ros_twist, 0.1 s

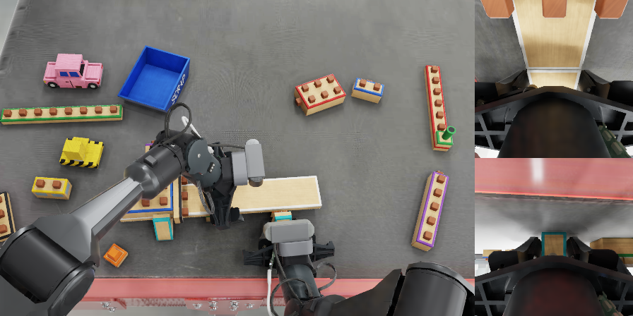R 272 -126 15, 85 6 -53, -7 100 0, 31. L 329 -37 38, 3 -39 -92, 100 5 1, 63. Camera -6 -4 840, 46 -5 -88, -4 -100 3

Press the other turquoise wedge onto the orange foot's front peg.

right_twist: {linear: {x: 0.008, y: -0.026, z: 0.017}, angular: {x: 0.02, y: 0.43, z: 0.47}}
right_gripper: {position: 0.000}
left_twist: {linear: {x: -0.001, y: 0.005, z: -0.003}, angular: {x: 0.00, y: 0.00, z: 0.00}}
left_gripper: {position: 0.022}
